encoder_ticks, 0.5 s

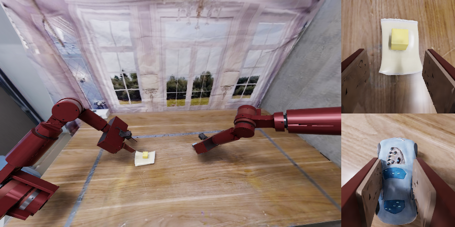R joints 38 83 -39 -74 99 33 36, 656 -163 63, 42 29 -86, 53 -85 -2, 22. L joints 0 81 -50 -76 -73 95 34, 611 169 112, 5 -58 -81, -100 -8 -1, 41. Base. Camera 266 -2 569, 80 -1 -60, 1 -100 3
2483,2994,1604,1206,3179,2423,2453,22,2042,2969,1484,1182,1216,3126,2430,41,0,0,2048

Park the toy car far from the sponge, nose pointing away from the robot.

2465,3047,1540,1336,3136,2505,2745,11,2042,2969,1484,1182,1216,3126,2429,41,0,0,2048
